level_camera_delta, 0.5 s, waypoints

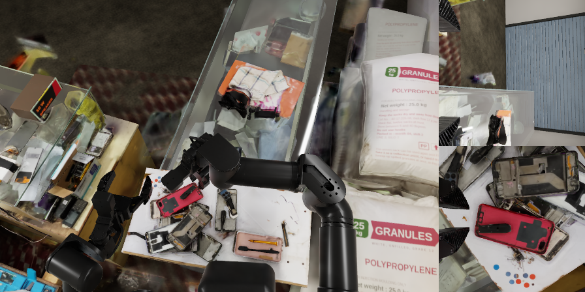R -88 1017 427, -9 100 3, -69 -9 72, 25. L -293 944 429, 15 24 96, 99 2 -16, 105. Camera 1134, -1 87 48, 100 2 0

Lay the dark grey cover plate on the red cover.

R516500504500500500501 L500500500
